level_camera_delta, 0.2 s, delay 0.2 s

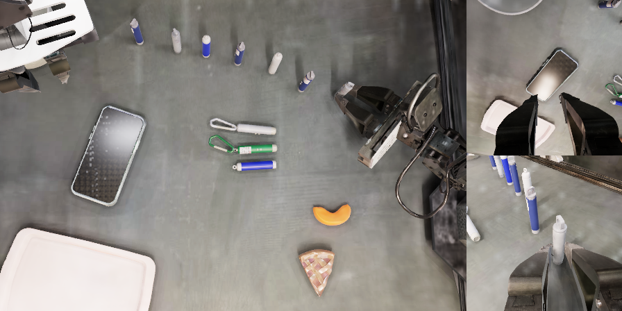R 234 669 211, -71 35 61, 65 -1 76, 12. L -182 503 169, -2 100 0, 93 1 37, 25. Camera 701, 7 98 16, 100 -7 0

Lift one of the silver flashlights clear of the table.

R492461485505495503488 L500500500500500500501
